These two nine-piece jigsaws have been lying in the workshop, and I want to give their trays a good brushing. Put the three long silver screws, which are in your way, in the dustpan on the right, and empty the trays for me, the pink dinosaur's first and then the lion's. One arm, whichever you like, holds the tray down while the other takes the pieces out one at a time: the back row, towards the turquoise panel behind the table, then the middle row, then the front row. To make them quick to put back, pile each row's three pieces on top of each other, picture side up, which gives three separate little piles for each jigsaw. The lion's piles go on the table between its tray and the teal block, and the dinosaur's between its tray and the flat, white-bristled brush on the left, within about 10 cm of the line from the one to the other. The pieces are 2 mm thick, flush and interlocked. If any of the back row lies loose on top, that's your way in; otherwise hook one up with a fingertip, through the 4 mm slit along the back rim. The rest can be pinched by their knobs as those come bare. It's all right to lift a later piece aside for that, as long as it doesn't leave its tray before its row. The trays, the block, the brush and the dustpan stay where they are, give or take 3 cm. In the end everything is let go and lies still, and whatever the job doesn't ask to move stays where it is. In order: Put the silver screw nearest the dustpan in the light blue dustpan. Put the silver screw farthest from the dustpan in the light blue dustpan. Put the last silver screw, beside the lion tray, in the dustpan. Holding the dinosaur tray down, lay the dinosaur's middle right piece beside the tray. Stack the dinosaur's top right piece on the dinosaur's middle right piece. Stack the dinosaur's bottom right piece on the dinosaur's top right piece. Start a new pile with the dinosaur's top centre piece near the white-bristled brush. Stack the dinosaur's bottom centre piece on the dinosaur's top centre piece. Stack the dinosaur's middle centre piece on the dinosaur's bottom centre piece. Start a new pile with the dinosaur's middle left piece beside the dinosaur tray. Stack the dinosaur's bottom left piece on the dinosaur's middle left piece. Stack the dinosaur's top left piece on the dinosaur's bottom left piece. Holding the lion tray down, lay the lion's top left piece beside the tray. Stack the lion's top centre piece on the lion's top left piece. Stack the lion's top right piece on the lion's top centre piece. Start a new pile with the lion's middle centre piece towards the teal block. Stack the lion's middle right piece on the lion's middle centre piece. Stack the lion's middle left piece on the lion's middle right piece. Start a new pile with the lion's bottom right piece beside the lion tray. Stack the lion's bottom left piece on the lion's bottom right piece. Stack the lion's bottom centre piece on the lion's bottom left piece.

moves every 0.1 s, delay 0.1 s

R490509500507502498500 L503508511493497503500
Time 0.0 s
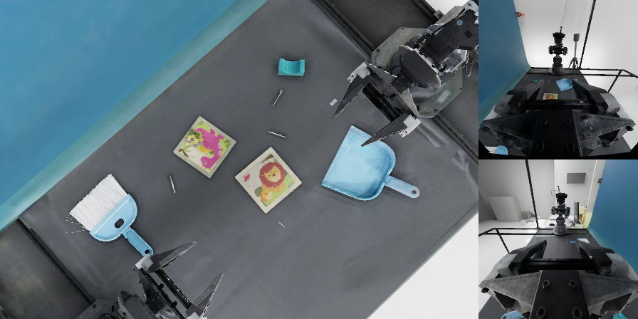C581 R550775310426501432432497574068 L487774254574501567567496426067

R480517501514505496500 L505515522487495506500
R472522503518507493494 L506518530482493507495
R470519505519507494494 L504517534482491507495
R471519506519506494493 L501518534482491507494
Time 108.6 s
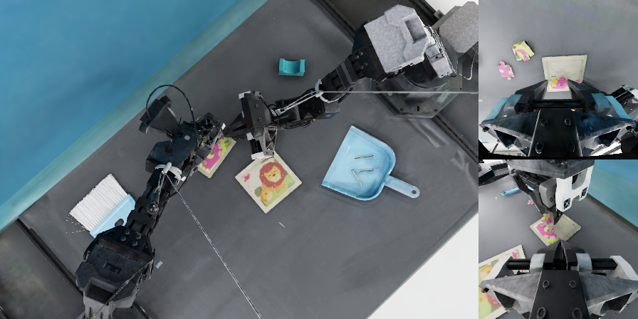C581 R490848323417552483479500598000 L474845311502600504560495580047

R501502500 L467502473498499501490
R501502500 L468503470
R501502501 L469504471
R501502500 L468504471
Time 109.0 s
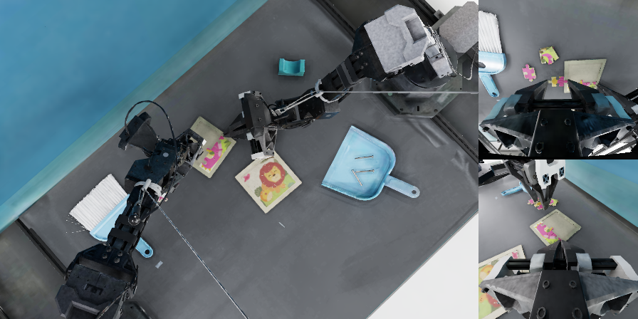C581 R490848323417552483479500598000 L464844302502600504560496580047

R502503500 L467505469
R501502500 L470506472497499501490
R501502500 L476513475497499501490
R501502500 L482519478
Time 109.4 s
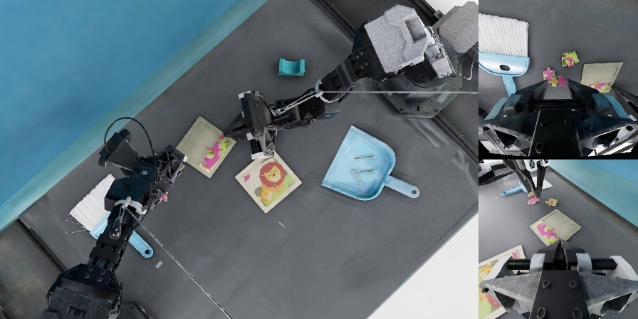C581 R490848323417552483479500598000 L455844293501600504559496580047

R502503500 L488521483496499501490
R501502500 L492518489496499501490
R501502500 L494515491495499501490
R502503500 L494516491495499501490
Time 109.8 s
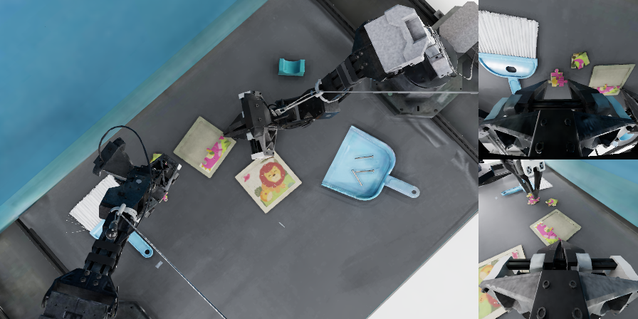C581 R490848323417552483479500598000 L453846291501600504559496581047

R501502500 L494515491495499501514
R501502500 L494514492495499501510
R501502501 L495514492495500501506
R501502500 L495512493496500501500
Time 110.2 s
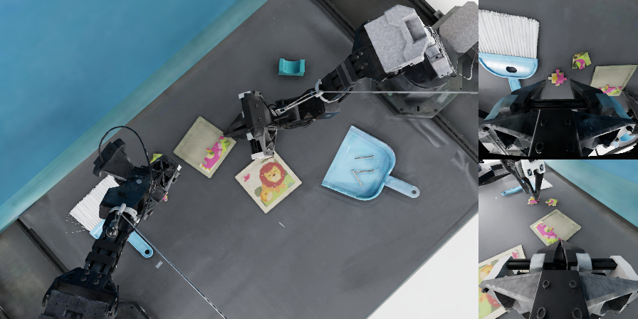C581 R490848323417552483479500598000 L453847290501600503559497581056

R501502500 L495512493496499501500
R501502500 L495512494496499501500
R502503500 L497502498499500500500
R502503500 L499491503503500499500
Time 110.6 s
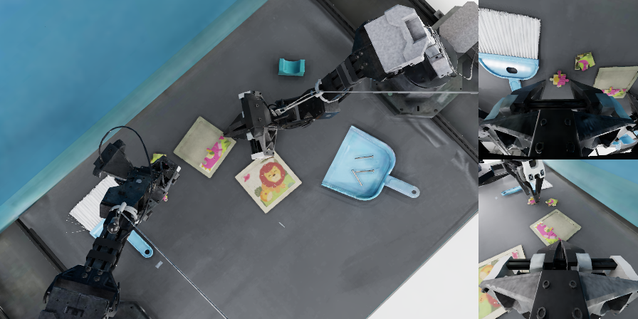C581 R490848323417552483479500598000 L452849290500600501559499581056

R502503500 L511489512503500499492
R501502500 L522489522502499499492
R501502500 L523493521501500499495
R501502500 L528496522501501499487
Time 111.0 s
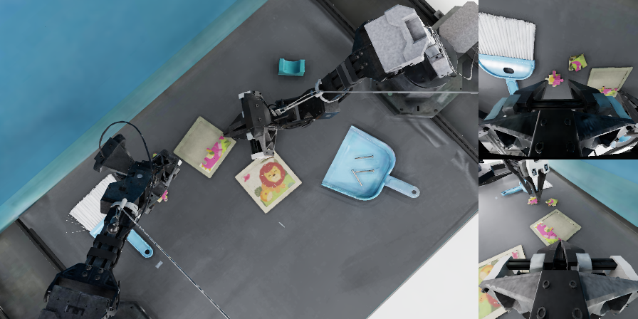C581 R490848323417552483479500598000 L455846294501600503559497581049

R501502500 L531497526501499499487
R501502500 L535498529500499500492
R502503500 L528498521
R501502500 L527499521500501500488
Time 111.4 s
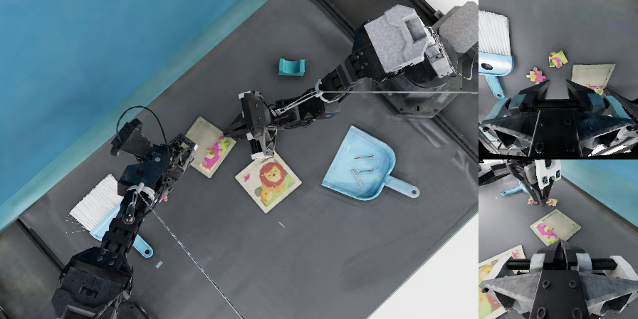C581 R490848323417552483479500598000 L464846302501600502558497582036

R501502501 L528499524501500499488
R502503500 L528499525501500499493
R501502500 L527498522
R501502500 L520497514
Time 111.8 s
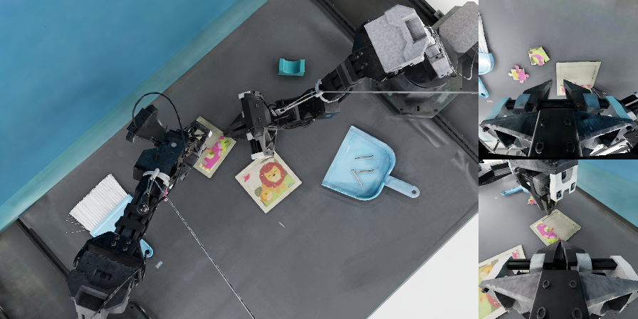C581 R490848323417552483479500598000 L471847310501600502558497581025

R501502500 L518497511501500499491
R501502500 L517496511501500499491
L516497511501499500495
R501502500 L516496510
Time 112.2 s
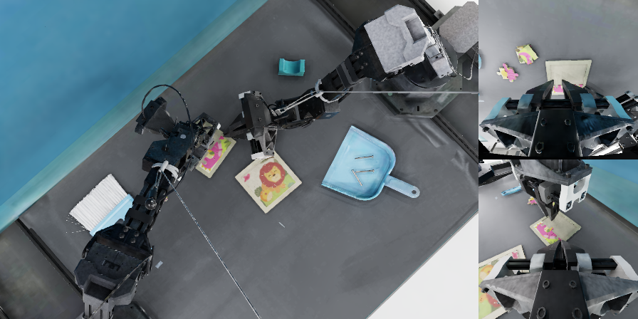C581 R490848323417552483479500598000 L475848313501600502557498582017

R501502500 L515496508
R501502500 L513495508
R501502500 L512496508
R501502500 L512496508
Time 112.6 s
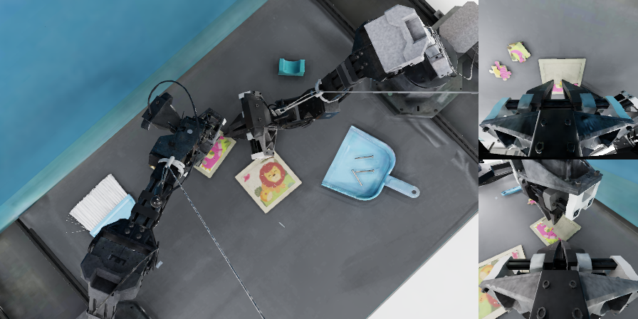C581 R490848323417552483479500598000 L477848316501600502557498582017

R501503500 L511495507
R502503501 L510494504
R501502499 L508494503
R502503500 L507495502
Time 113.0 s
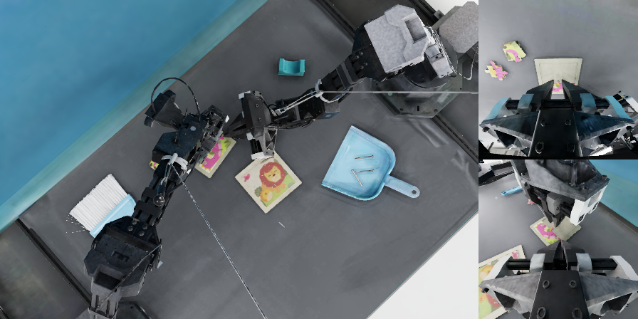C581 R490848323417552483479500598000 L479848317501600502557498582017

R501503501 L507495502
L507495502
R501502500 L505496501
R501502500 L503497501
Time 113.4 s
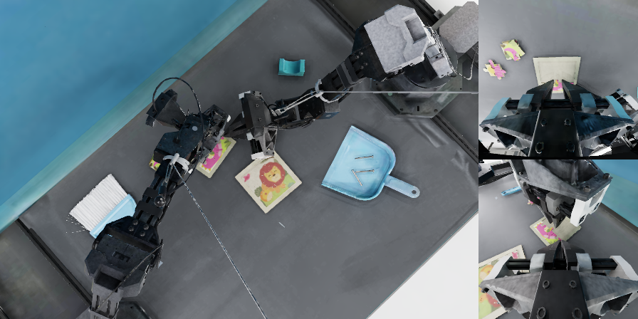C581 R490848323417552483479500598000 L480847317501600502557497582017

R501502500 L501498502
R501502500
R501502500
R501502500
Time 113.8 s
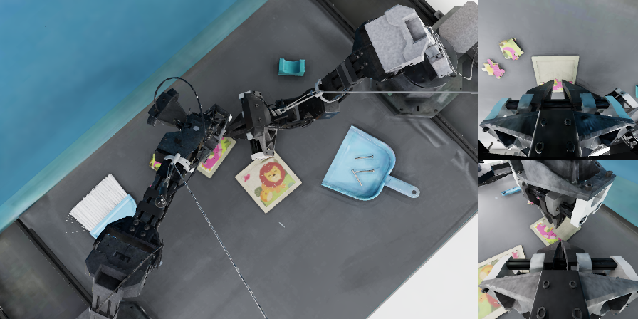C581 R490848323417552483479500598000 L480847317502600503557497582017

R502503500
R501502500
R501502500
R501502500
R502504501
R501503501
R501502500
hold
R501502500
R501502500 L500503498499500500500
R501502500 L499507497
R502503500 L499508496498499500500
R501502500 L498510496497499501500
R501502500 L497513494496500501500
R501502500 L498513495497500501500
R501502500 L499510497
R501502500 L499508497
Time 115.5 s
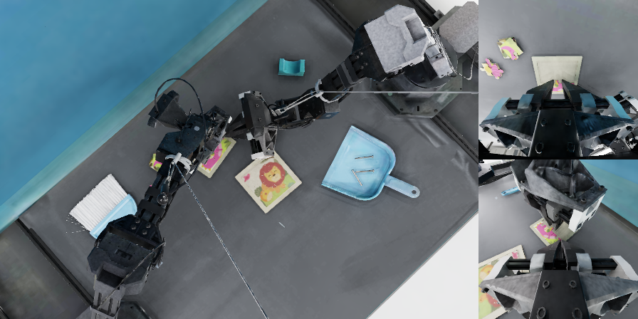C581 R490848323417552483479500598000 L480850316501600500557499582017

R501503501 L498507496
R501502500 L498506497
R501502500 L498507496
R501502500 L498507496
R501502500 L499506496
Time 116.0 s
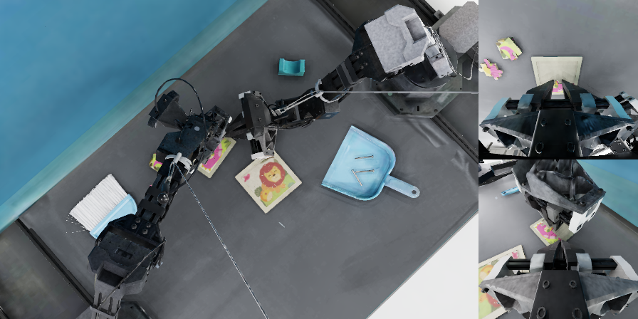C581 R490848323417552483479500598000 L480850316501600501557499582017

R501502500 L498504497
R501502500 L499503497
R501502500 L498502498
R502503500 L499502498
R501502500 L499502498
R501502500 L499502498
R501502500 L500502498
R501502500 L499502498
R502503501 L499503498
R501502500 L500502498
R501502500 L500502498
R501502500 L499502498
R501502500 L499502498498500501483
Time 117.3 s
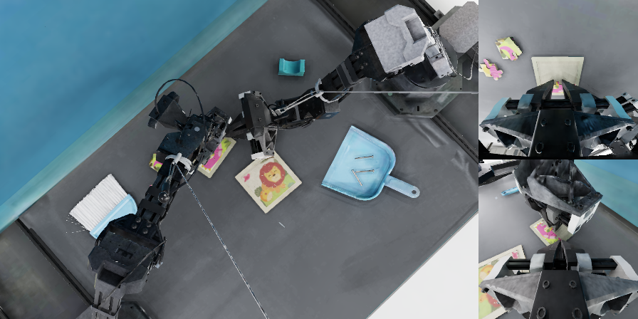C581 R490848323417552483479500598000 L480851316501600500557499582017

R501502500 L500502498498500501483
R501502500 L500502499499500500494
R501502500 L499502499499500500495
R501502500 L499503499499500500495
R501503501 L500502500500500500495
R501502501 L500500500
R501502501 L500498500
R501502500 L500496500
R501502500 L501494501501500500495
R501502500 L501493501
R501502500 L501490502502500499495
R501502500 L502486503
R501502500 L502483504503500499495
R501502500 L502484504503500499495
R501502500 L502484504503500499495
R501502500 L501484504503500499495
R502503500 L501484504503500499495
R501502500 L502484504503500499495
R502503500 L501484504503500499495
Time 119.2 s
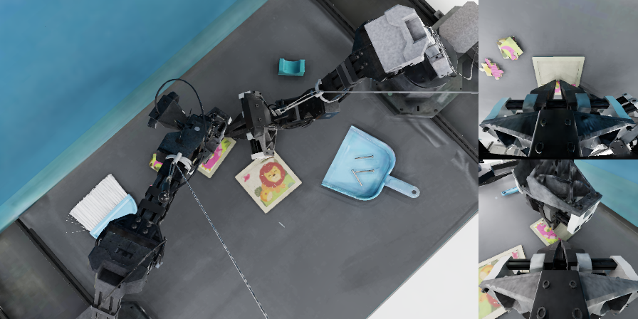C581 R490848323417552483479500598000 L480850316501600500557500582006

R502503500 L501488504503500499495
R501502500 L501492503
R501502500 L501497502
R501502500
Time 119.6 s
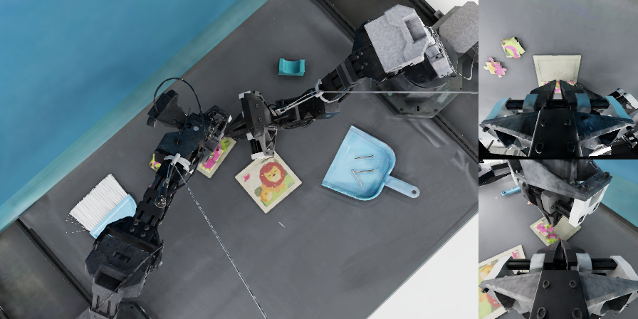C581 R490848323417552483479500598000 L480847316501600501557498582006

R501502500
R502503500
R501502500
R501502500
R501502501
R501502500
R501502500
R501502500
R502503500 L494499490500494500495
R501502500 L488500480499488500495
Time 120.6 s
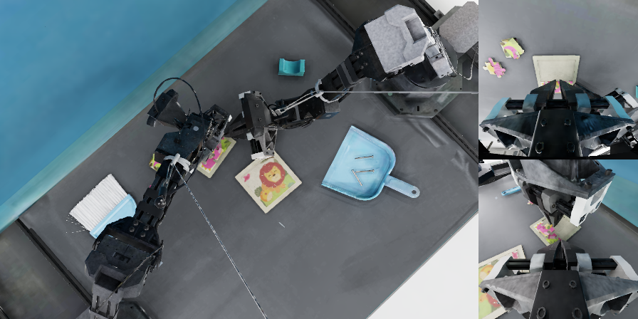C581 R490848323417552483479500598000 L480847316501600502555498584006

R501502500 L483499473499483500495
R501502500 L481500471499481499495
R501502500 L478501471500480499495
R501502501 L476501471499479500495
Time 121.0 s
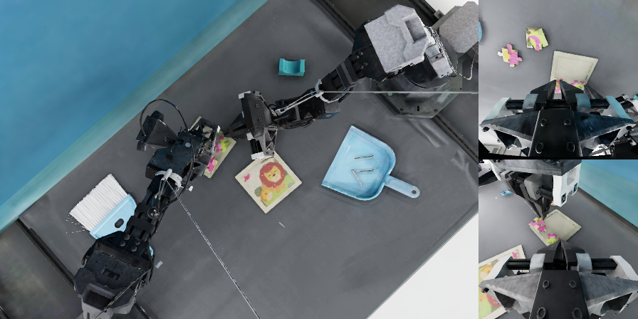C581 R490848323417552483479500598000 L475846306502600502535497594006

R502503500 L476503470499479500495
R501502500 L477504469498480500495
R502503500 L480511473498480500495
R501502500 L484518478498480500495
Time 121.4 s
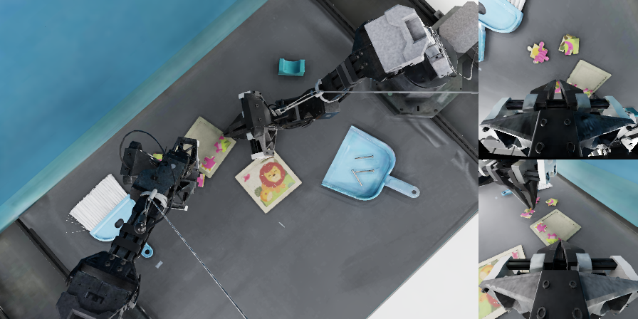C581 R490848323417552483479500598000 L468845296502600503510497599006

R502503501 L489519485497488500495
R501502500 L492516491497495501495
R501502500 L494512494496498501495
R501502500 L495512495496498501495
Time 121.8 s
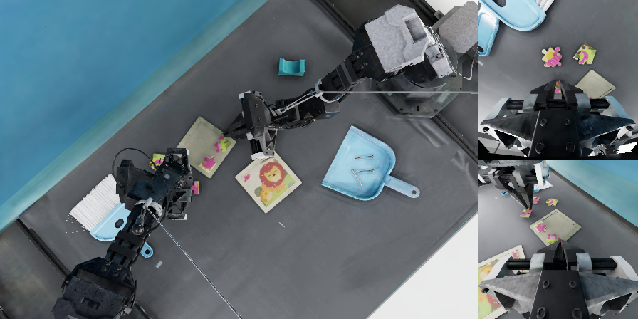C581 R490848323417552483479500598000 L466848293502600502501498600006

L494512495496498501514
R501502500 L495511496497499501510
R501502501 L495511496497498501507
R501502500 L495511496496498501500
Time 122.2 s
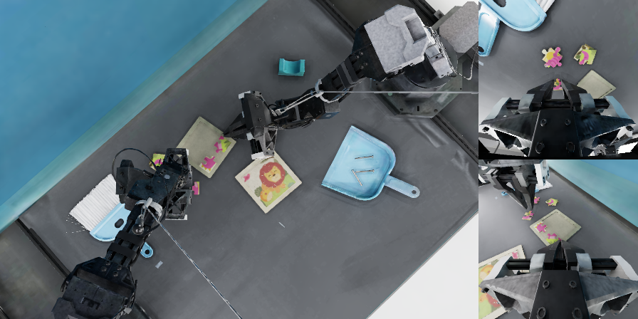C581 R490848323417552483479500598000 L466848293502600502501498600015

R502503500 L495511496496499501500
R501502500 L496508497
R501502500 L499498500501500500500
R502503500 L501488504503500499500
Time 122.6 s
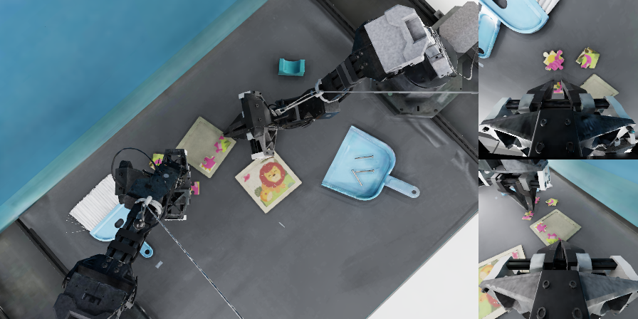C581 R490848323417552483479500598000 L465851292501600500500500600015

R501502500 L507486510503492499500
R502503500 L512486516502485499500
L517488520502481499500
R501502501 L521491520501481499500
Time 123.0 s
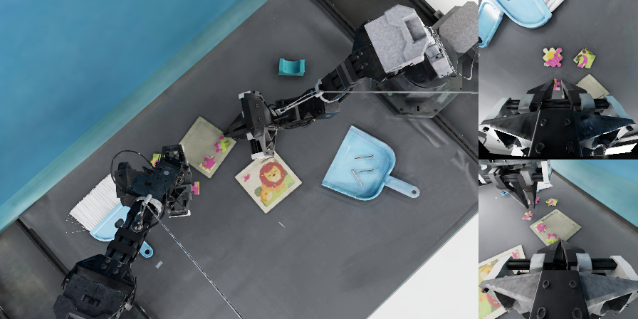C581 R490848323417552483479500598000 L467847296502600502482498598015

R501502500 L522494519501481499500
R502503500 L522495519501482499500
R502503500 L522496519501482499500
R501503500 L523498519500482499500
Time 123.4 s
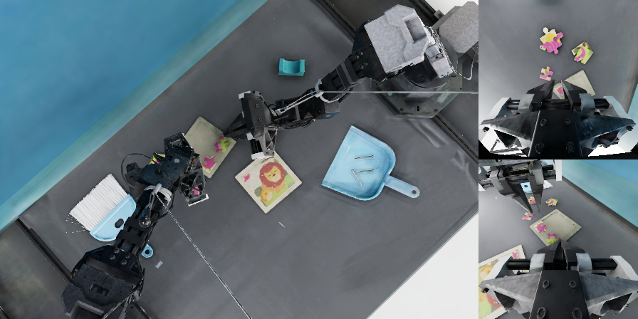C581 R490848323417552483479500598000 L473846302502600502457499590015

L523498519500481499500
L523497520501481499500
R501502500 L517497513501488499500
L516497512501491499500
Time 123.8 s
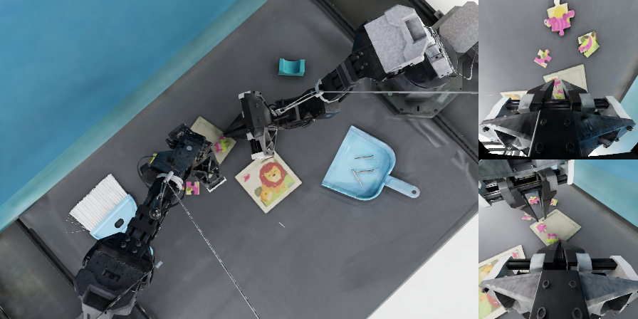C581 R490848323417552483479500598000 L478847307502600502437500578015

L516497512501490499500
R501502500 L516497512501489499500
R501502500 L513496508501493499500
R501502500 L513496507501495499500
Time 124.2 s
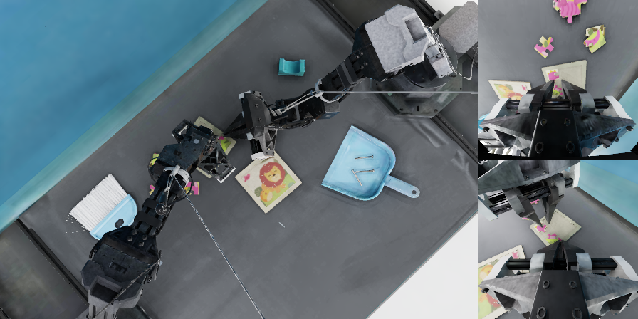C581 R490848323417552483479500598000 L481847311502600502428500569015

R501502500 L512496507501495500500
R502503500 L512496508501494500500
R501502501 L513496507501494499500
R501502500 L513495507501494499500
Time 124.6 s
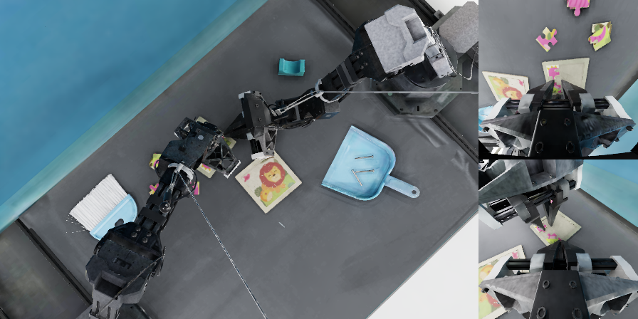C581 R490848323417552483479500598000 L483848313502600502422500562015

R501502500 L512494507501496499500
R501502501 L511494505
R501502500 L509495502
R501502500 L507495502
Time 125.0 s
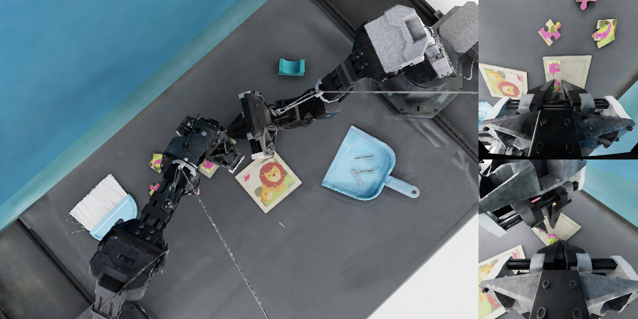C581 R490848323417552483479500598000 L484848314502600501419501559015

R502503500 L507495501
R501502500 L508494502
L507495501
R501502501 L506496501
L504496501
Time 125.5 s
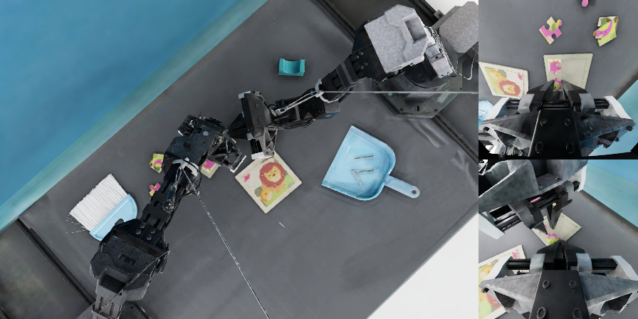C581 R490848323417552483479500598000 L485847314502600502420500560015

R501502500 L503498501
R501502500
R501503501
R501502499
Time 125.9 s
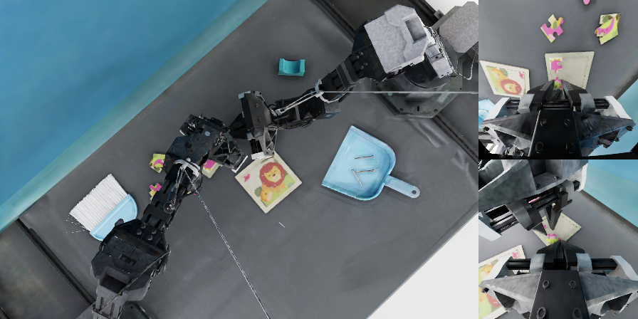C581 R490848323417552483479500598000 L486847314502600502420501559015

R502503500
R501502500
R501502500 L499503499499499500500
R501502500 L499507497498498500500
R501503501 L499508496
R501502501 L498510496498499501500
R501502500 L497511496497499502500
R501502500 L497513495497500502500
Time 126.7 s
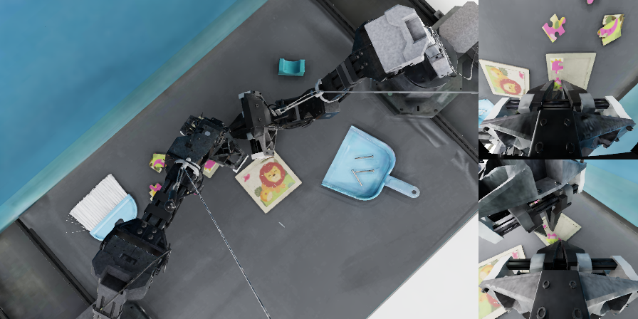C581 R490848323417552483479500598000 L486849314502600500418502558015

R501502501 L497511496
R501502500 L498506498
R501503500 L498504498
R501502500 L498504498
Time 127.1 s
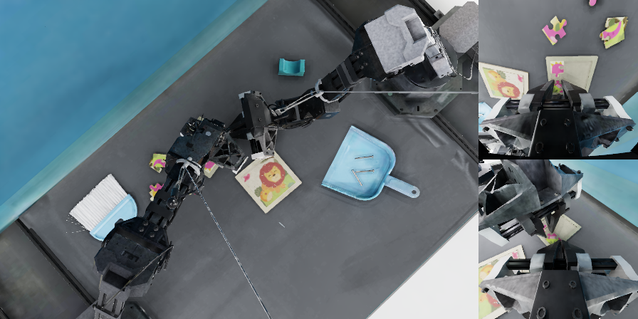C581 R490848323417552483479500598000 L486850313502600499418502558015

R501502500 L498504498
R502503500 L498504497
R501502501 L498504498
R501502500 L499502498
R502503500 L498502499
R501502500 L499502499
R501502500 L499502498
R501502501 L499502498
R502503500 L499502499
R501502500
R501502500
R501502501 L499502498
R501502500
R501502500
R501502500
R501502500
R501502500
R501502500
R501502500 L500501499499499500485
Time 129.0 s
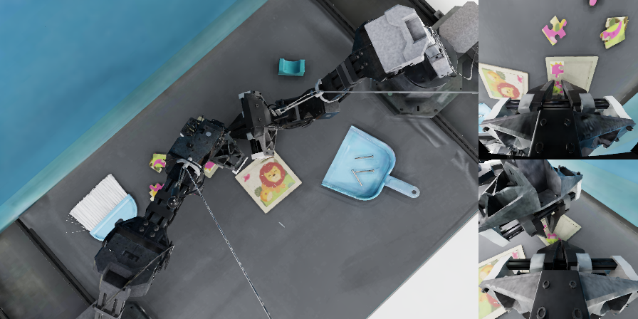C581 R490848323417552483479500598000 L486851313501600499419501558015

R501502500 L500501499499500500485
R501502500 L501501498499500500494
R501503500 L502502497499500500495
R501502500 L502502497499500500495
R501502500 L502500498
R501502500 L502499499
R501502500 L502496499500500499495
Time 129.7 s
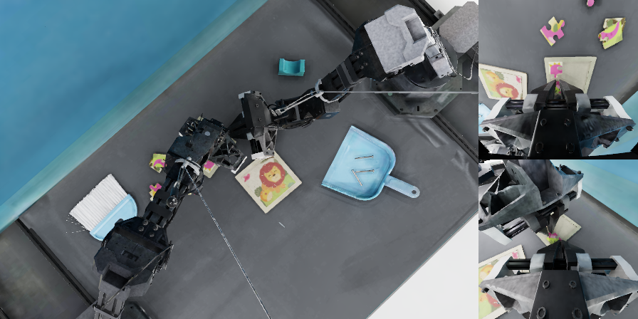C581 R490848323417552483479500598000 L485851313501600499418501558006

R501502500 L503494500
R501502500 L503491502502500499495
L503490502
R501502500 L504486503503500498495
R501502500 L503484504504500498495
R501502500 L504483504504500498495
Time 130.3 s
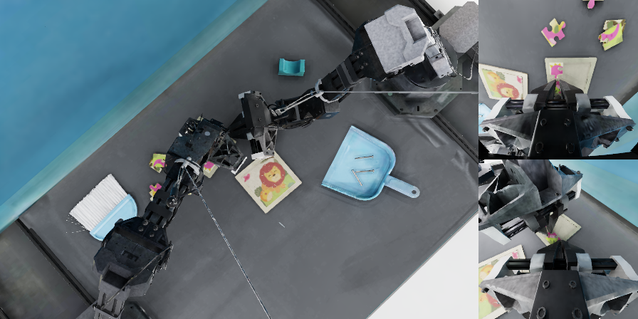C581 R490848323417552483479500598000 L485851313501600499418502557006

R501502500 L505483505504500498495
R502503500 L505484506504501498495
L505484506504501498495
L505484506504500498495
R501502500 L505484505504500498495
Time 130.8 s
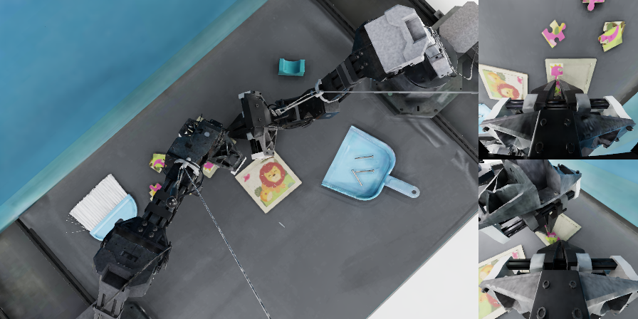C581 R490848323417552483479500598000 L485850313501600499418502557006

R501502501 L504486505503501498495
R501502500 L501491505
L499495505
R501502500 L500496505
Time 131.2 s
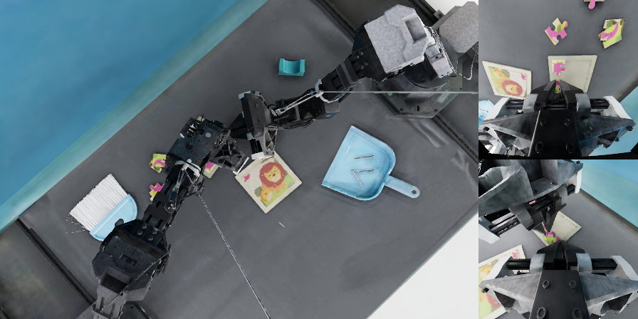C581 R490848323417552483479500598000 L486848313502600500419502558006

R501502501 L500497504
R501502500 L500497504
R501502500 L499498504
R502503500 L499498503
R501502500 L499499503
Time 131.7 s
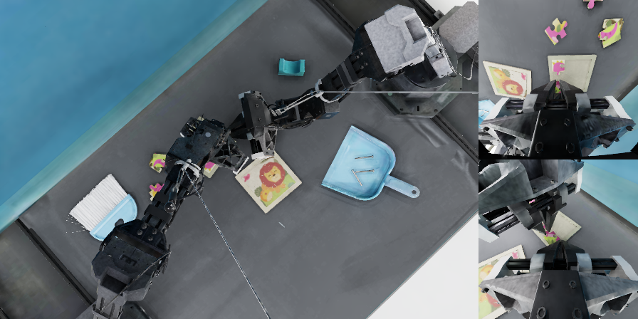C581 R490848323417552483480500598000 L486847313502600500419502558006

R501502500 L499498503
R501502501 L499498503
R501502500
L500498502
hold
R501502500
hold
R501503500
R501502500
R501503500
R501502499
hold
L492499489
R501502499 L484500478
R501503499 L475502467
R501502500 L469508459497499503495
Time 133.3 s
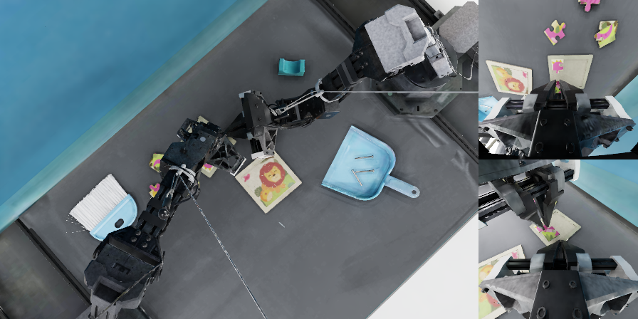C581 R490848323417552483480500598000 L484843310505600506419501558006

L468510459496499504495
R501502500 L468511458495500503495
R501502500 L468511456495500503495
R501502499 L468511458495500503495
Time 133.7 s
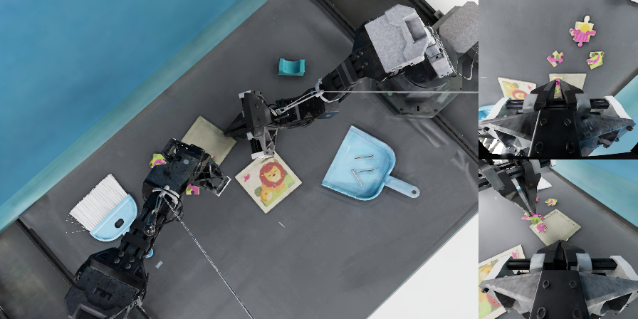C581 R490848323417552483480500598000 L475843299504600507418500558006

R501502500 L472520462494500504495
R500502500 L477527466494500504495
R501502500 L483528473493500504495
R501503500 L488525479492500504495
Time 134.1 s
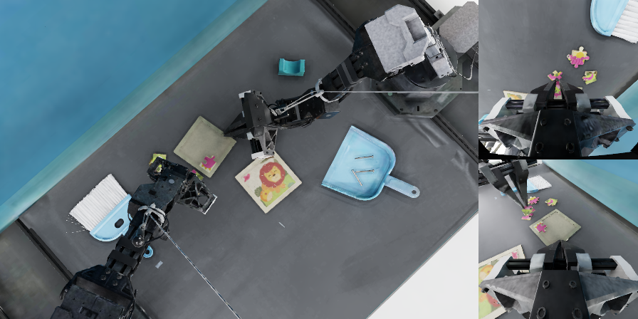C581 R490848323417552483480500598000 L469846292504600507418499558006

R501502500 L490520484493500503495
R501502500 L491520483492500504495
R500502499 L491520483492500504514
R501502500 L491519484492500504510
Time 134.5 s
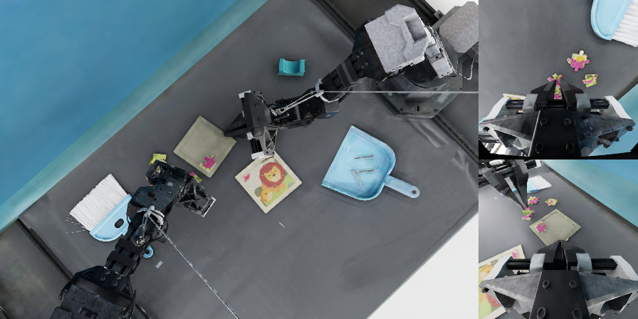C581 R490848323417552483480500598000 L469846291504600507418499558008

R501502500 L491519484492500503507
R500502499 L491519484492500503500
R500502500 L491519484492500504500
R501502500 L494514488494500503500
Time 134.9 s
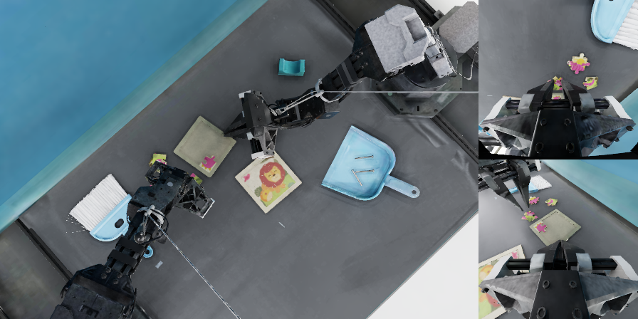C581 R490848323417552483480500598000 L468849289502600503418500558015

R501502500 L497502494498500501500
R500502500 L500489502503500499500
R501502499 L508487511503500499500
R501502500 L514487521
